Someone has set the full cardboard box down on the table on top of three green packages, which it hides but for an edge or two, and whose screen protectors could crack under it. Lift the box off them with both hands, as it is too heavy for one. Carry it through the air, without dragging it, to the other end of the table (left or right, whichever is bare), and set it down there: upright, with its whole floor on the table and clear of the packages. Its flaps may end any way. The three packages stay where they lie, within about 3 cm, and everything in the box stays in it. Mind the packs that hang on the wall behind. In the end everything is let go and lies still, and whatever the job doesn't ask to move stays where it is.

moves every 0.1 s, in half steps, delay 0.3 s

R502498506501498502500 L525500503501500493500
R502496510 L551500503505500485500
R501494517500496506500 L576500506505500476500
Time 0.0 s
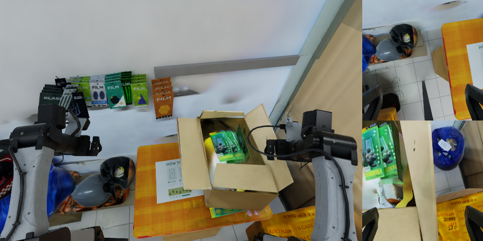C548 R593641341503587549600499496098 L415644344502588547600499500098

R501490519503494507500 L588496503508500471500
R503480523508494510500 L596492502510498468500
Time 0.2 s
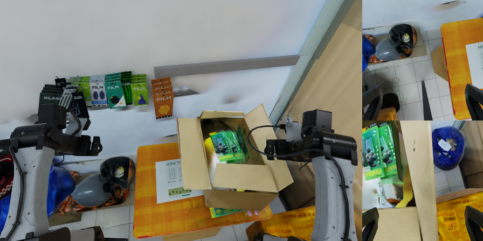C548 R593642342503588548600499496098 L418645344503588547600497499098

R499474524510492509500 L599492498512496465500
R497472525510492509500 L598496496509496464500
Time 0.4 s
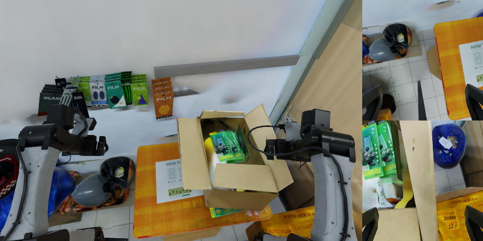C548 R593643343501589546600501496098 L424646345509588547600491497098

R497476525508492510500 L596498497506496463500
R497478519509494507500 L565496495503496471500
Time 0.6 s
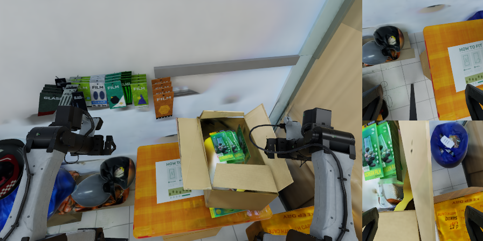C548 R594643344499589546600503497098 L432646346515585550599485496098

R497476519509494507500 L564498493501496471500
R498474520509492507500 L574498496505496470500
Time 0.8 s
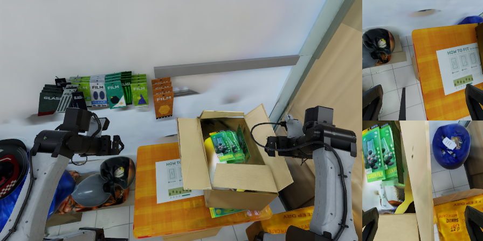C548 R594643346497588546600505498098 L440646347522582552597477495098

R501476523509492507500 L591500495506498467500
R499480518509494507500 L563500491503498475500
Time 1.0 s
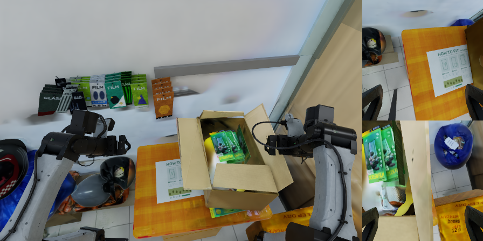C548 R594642346495588547600507499098 L444647347526581553596471496098

R497478519509494507500 L562502492502496473500
R498476520509492507500 L569502495506496472500
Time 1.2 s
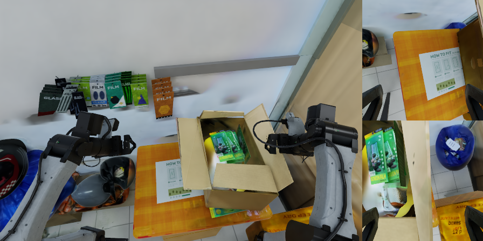C548 R595642348493588547600509500098 L453648348534577554593463494098

R499476524509492507500 L586506493504498468500
R499480520509494507500 L557504492499498477500
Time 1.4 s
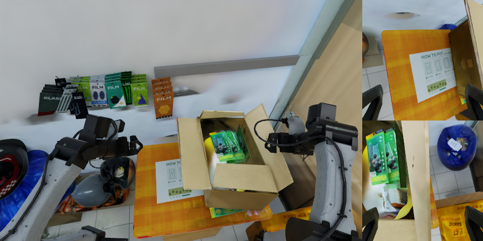C548 R595642349491588547600510501098 L458649348538574556591458494098

R499480518509494507500 L555506492499496477500
R499478520509494507500 L566506499505496474500
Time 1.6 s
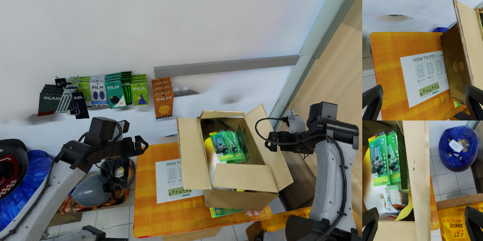C548 R595642350490587547599511501098 L464649348543570557588453492098

R499478524509492507500 L580514495504498472500
R498480520509494507500 L552510494501496480500
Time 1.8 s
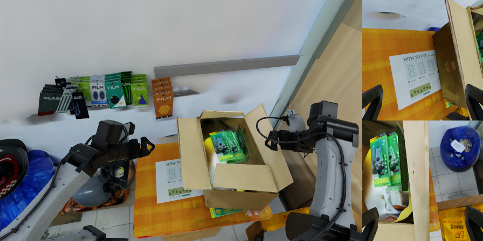C548 R595642351488587548599513502098 L468650349546568557585448492098

R497480519509494507500 L550512497500494478500
R499478520509494507500 L557512502503496477500
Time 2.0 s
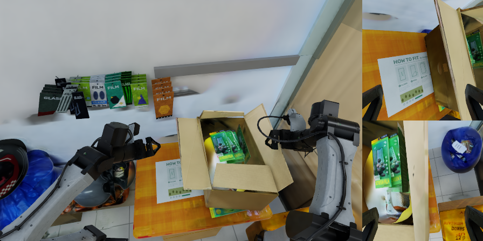C548 R596642352486587548599514503098 L476652349552563558581442489098

R500478522509494507500 L562518498502498478500
R499480520509494507500 L554524499497496482500
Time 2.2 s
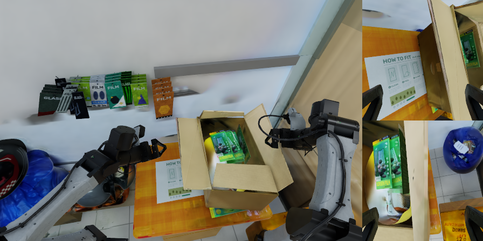C548 R596642353485586548599516504098 L480652349555559559578438490098

R497480514509494505500 L532520500495496489500
R496478512509494505500 L524516501497496493500
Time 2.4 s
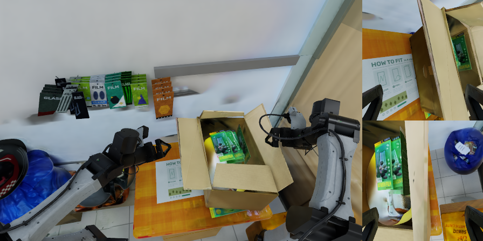C548 R596641354483586548598517504098 L486653349560553560573433487098

R496480512509494505500 L525510503501496491500
R499480513508496503500 L529510501501498491500
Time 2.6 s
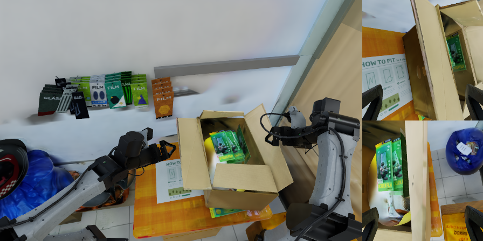C548 R596642355482586548598518505098 L490655349562552559570430488098

R498482512508496503500 L524516501500498494500
R498480512508496503500 L520514501500498494500
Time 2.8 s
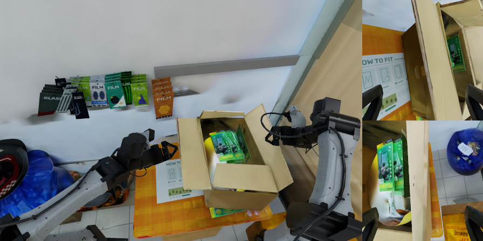C548 R596641356480585548598519506098 L492655349563550560568428488098

R498480512508496503500 L518510501
R498482512508496503500 L517510499500498496500
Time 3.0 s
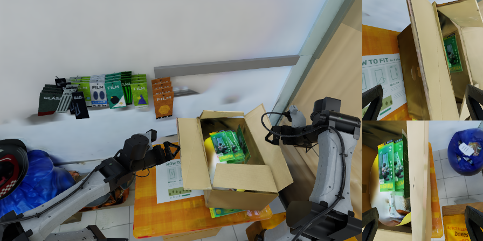C548 R596642356480585548598519506098 L494656349564548560567427488098

R498482512508496503500 L520508501500500496500
R499482509508496503500 L515510500500500496500
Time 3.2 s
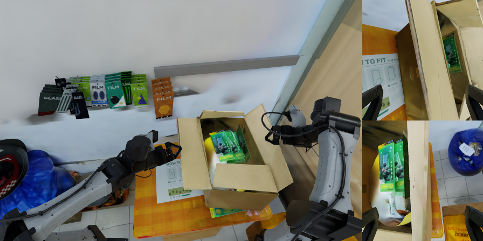C548 R596641356479585548598520507098 L495657349564547560566426488098

R499482509508498503500 L511508500
R499480507507498501500 L506506498
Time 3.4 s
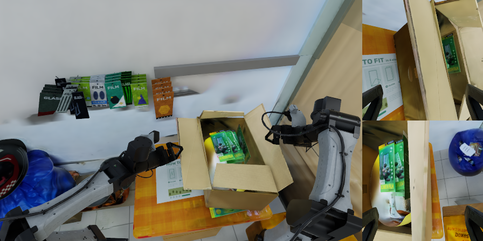C548 R596641357479585548598521507098 L497657350565546560564425487098

R497480508509498501500 L504502498
R498486505507498501500 L504502498
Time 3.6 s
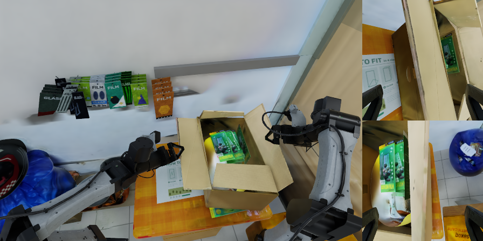C548 R597642357478585548598521507098 L498658350565545560564424488098

R499492503 L504500498
R500492504
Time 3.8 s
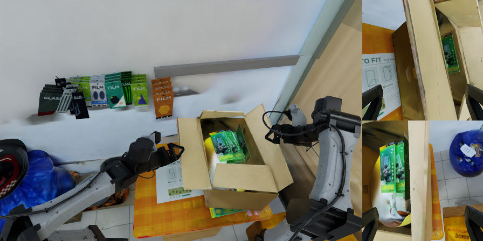C548 R596640357478584549597521508098 L498658349566545560564424488098

R499494503
R501496502
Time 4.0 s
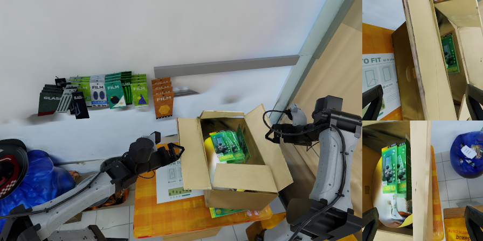C548 R596640357477584549597522508098 L498658349566545560564424488098

hold
hold
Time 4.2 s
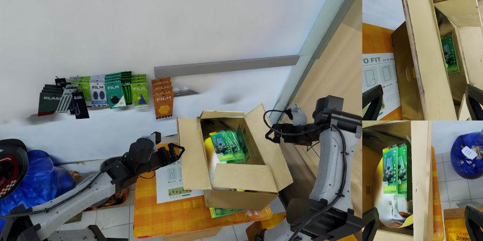C548 R596639357477583550597522509098 L498658349566545561564424488098

hold
hold
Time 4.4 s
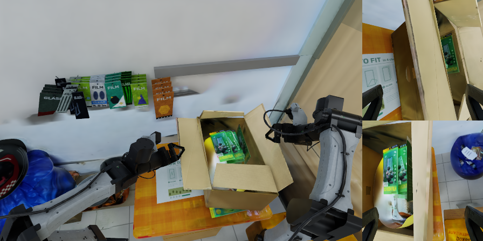C548 R596639358477583550597522509098 L498658349565545561564424488098

hold
R499514509 L516510513
R499526518 L533518528
R488548522 L548526539
R479562524493502503500 L558516546
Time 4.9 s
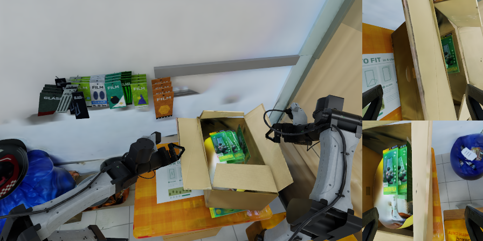C548 R597639359478582553597520509098 L500659350566545561564424487098

R467560520491502504500 L562488546
R464552513492504501500 L562472541506498493500
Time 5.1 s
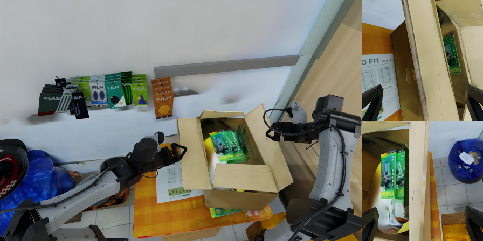C548 R597643363478582553597520510098 L503665353565548559566425489098

R469538504494506500500 L550466533506498493500
R475530497494506500500 L539466527504498494500
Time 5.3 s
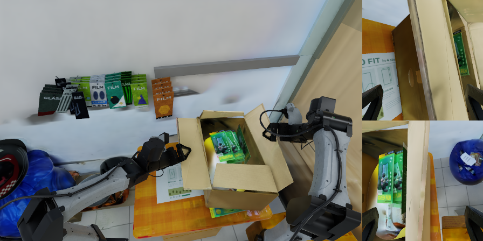C548 R595646365477582553597521511098 L507667356565549559566426489098

R485518491494506500471 L524466521505498496470
R492512490494506500471 L514468514505498496470
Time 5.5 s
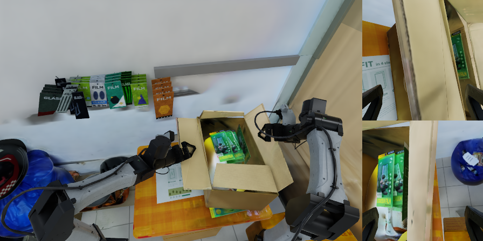C548 R593650367476582552597521511098 L512667358565548559566425489098

R494510490496504500486 L508472508505500496486
R494508490 L506476508
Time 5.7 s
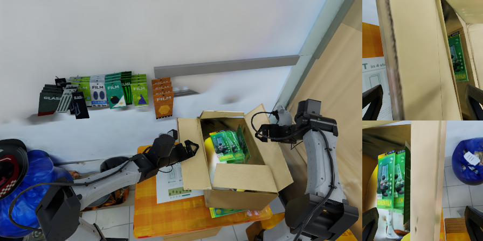C548 R592651367477582552597521510084 L514666359565548559565425489083

R494508490 L505476507
R493508488 L505476507
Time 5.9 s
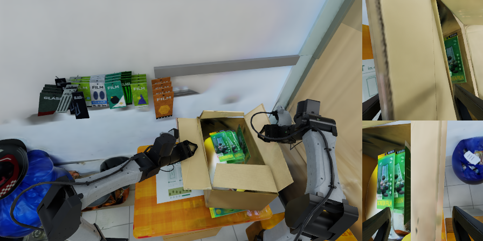C548 R592651367477582552597521510070 L514666360565547560565425489069

R494506492496502500460 L503480507503500497460
R496504495497502499460 L502488504502500499460
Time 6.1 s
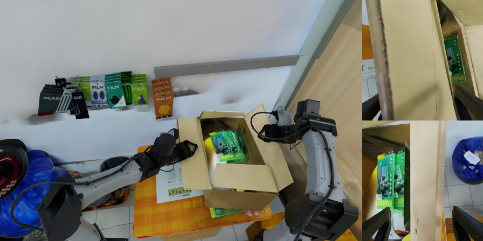C548 R592651367477582552597521510070 L514665360565547560565425489069

R498502496497502499460 L509486501503502497460
R497502497498500501469 L517484493505508496469
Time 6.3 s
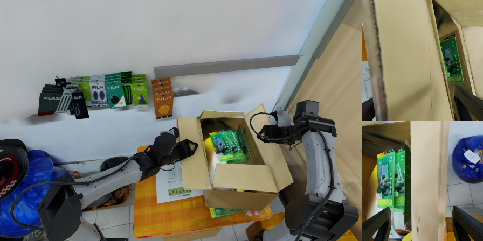C548 R591651366477583551597521509049 L514665361564547561565425490050

R495502498498498501476 L514492492504508500478
R493502499499498503476 L511518489500508504495
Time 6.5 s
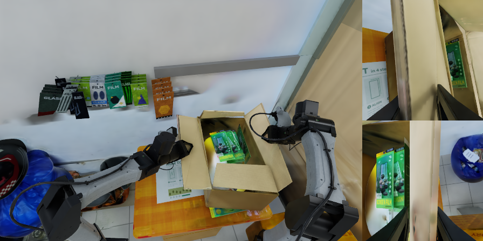C548 R592652366479583551598520508025 L513664362563547562565424492022

R495502498499498503476 L509518490500506504494
R495502498 L509518490498506505494
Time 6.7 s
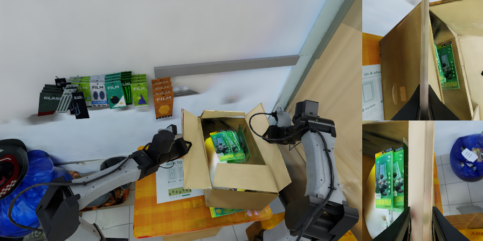C548 R592652366479583551598520507025 L513661362564544563563423490006

R495496498 L509512490498506505494
R495490498 L509506490500506504494
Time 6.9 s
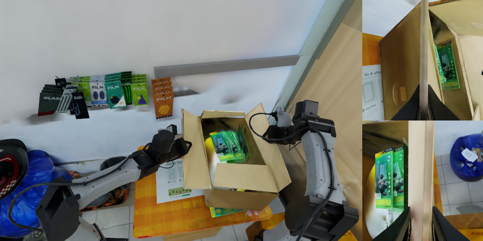C548 R592652366479583551598520507025 L513661362564544563563423489006

R496478500 L509494490500506504494
R496464502 L509482490499506503494
R497454503 L510470492498506501494
R497444508506496500490 L508458492
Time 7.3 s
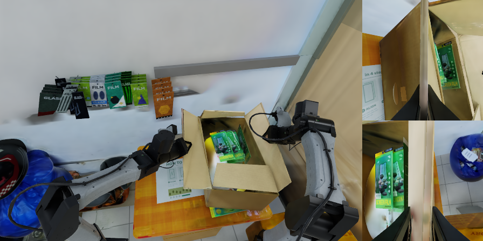C548 R592652366479584551598520507025 L513661362564544563564424489006

R498432512513496499490 L506448493497502493494
R497422514517496499490 L506436493495500489494
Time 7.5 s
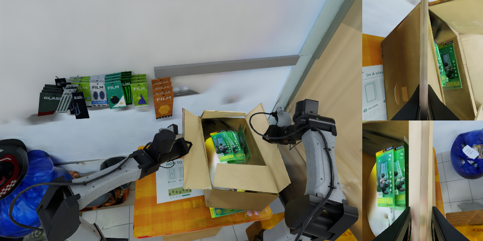C548 R592651365479586546598522505024 L514661362563547562567427487006

R498412516521498498490 L505426496497498486494
R499402518525498498490 L502418499497498482494
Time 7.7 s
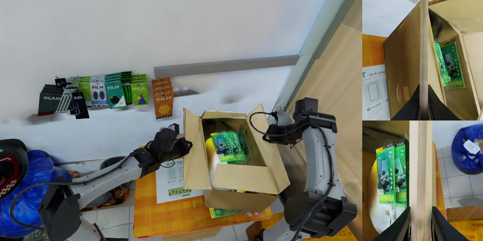C548 R591651364478588542597522505024 L514660361562549561569429486006

R499400518528498499490 L501414502500496478494
R498398520532498500490 L499412503502496478494
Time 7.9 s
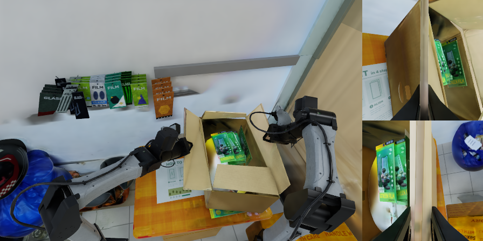C548 R592650364478589539598522505024 L515660360562552559571431487006

R497404523535498501490 L498416505504494479495
R495408524537498500490 L497418508504492479495
